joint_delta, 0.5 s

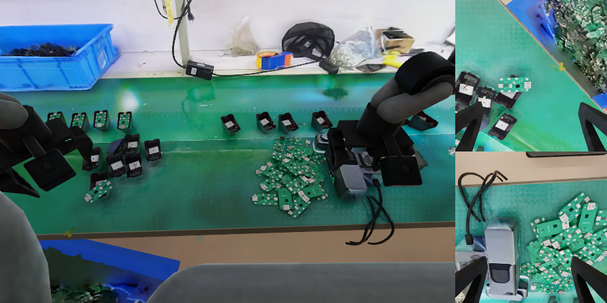R joints -30 86 -19 -140 -10 -49 -88, 356 -196 160, 0 -3 -100, 3 100 -3, 78. L joints -76 102 -75 -115 -12 -38 -67, 320 360 180, 0 0 -100, -73 69 0, 89. Torso joints 499. Base. Camera 65 58 504, 69 0 -72, 0 -100 -1

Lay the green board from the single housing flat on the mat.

R500500500500500500500499 B525495500
